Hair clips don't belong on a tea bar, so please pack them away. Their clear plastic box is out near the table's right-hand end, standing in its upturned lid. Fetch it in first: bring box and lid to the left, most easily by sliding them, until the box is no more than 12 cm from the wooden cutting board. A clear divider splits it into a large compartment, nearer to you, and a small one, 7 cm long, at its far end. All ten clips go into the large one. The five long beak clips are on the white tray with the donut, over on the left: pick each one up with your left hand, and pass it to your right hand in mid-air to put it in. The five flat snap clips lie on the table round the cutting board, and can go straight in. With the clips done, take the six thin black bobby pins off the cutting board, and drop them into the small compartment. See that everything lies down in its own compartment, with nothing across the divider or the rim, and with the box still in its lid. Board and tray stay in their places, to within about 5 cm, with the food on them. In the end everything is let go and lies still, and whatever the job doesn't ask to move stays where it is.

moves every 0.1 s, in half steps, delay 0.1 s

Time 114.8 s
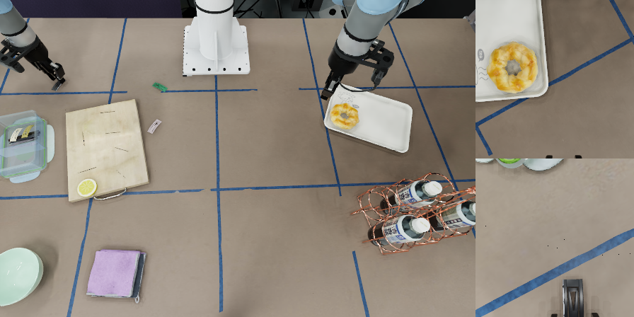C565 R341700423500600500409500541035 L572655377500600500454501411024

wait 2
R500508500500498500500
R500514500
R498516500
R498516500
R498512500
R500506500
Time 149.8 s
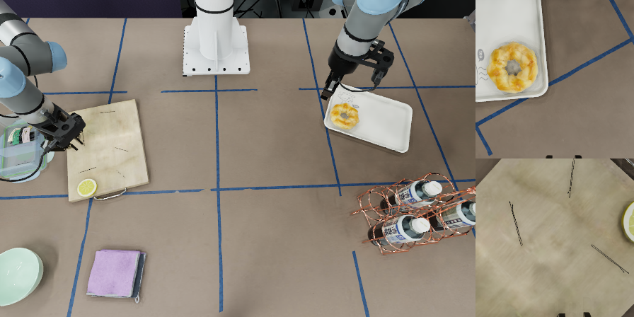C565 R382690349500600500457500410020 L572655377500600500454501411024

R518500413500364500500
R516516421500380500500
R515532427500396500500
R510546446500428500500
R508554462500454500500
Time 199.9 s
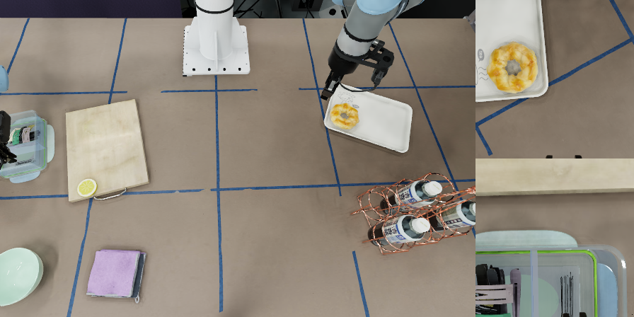C565 R335689338500600500528500404013 L572655377500600500454501411024

R414336540500542500540
R371358564500566500540
R338384581500582500540
R322406590500590500540
R316422594500594500527
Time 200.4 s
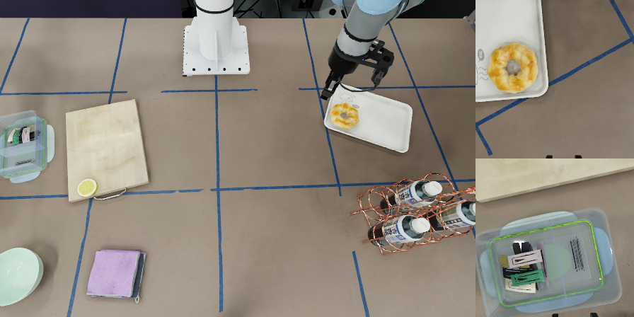C565 R321667345500600500505500400041 L572655377500600500454501411024

R330434587500586500512
R344444579500580500508
R375456565500564498505
R400466554500552498500
R432478537500534498500
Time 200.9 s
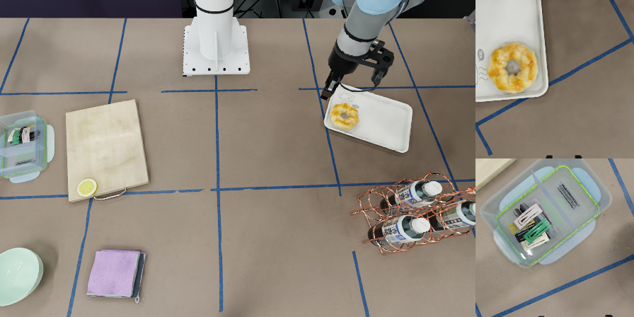C565 R296658357500600500463500407060 L572655377500600500454501411024

R459486522500522500500
R477492513500512500500
R488496507
R494498504
R496498502
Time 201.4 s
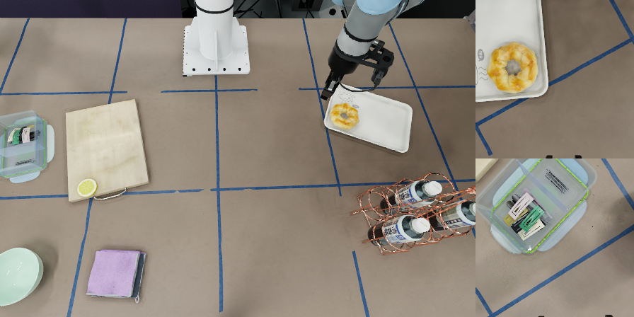C565 R290655360500600501452501412060 L572655377500600500454501411024

hold
hold
hold
hold
hold
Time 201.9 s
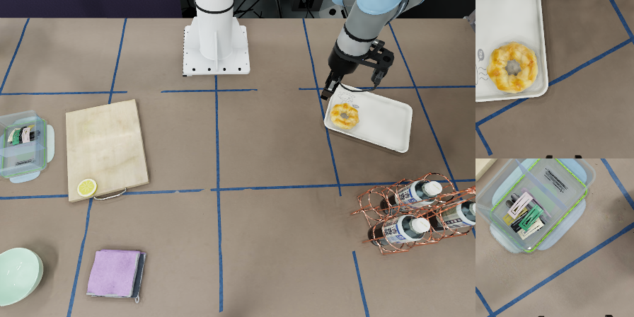C565 R289655360500600500451500413060 L572655377500600500454501411024

hold
hold
hold
hold
hold
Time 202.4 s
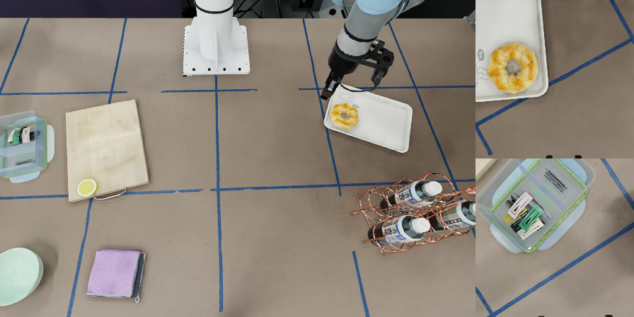C565 R289655360500600500451500413060 L572655377500600500454501411024

hold
hold
hold
hold
hold
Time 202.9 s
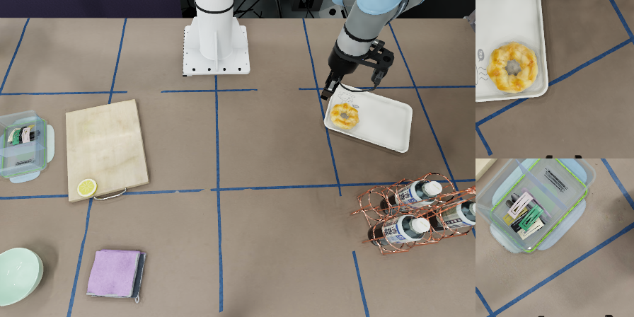C565 R289655360500600500451500413060 L572655377500600500454501411024

done
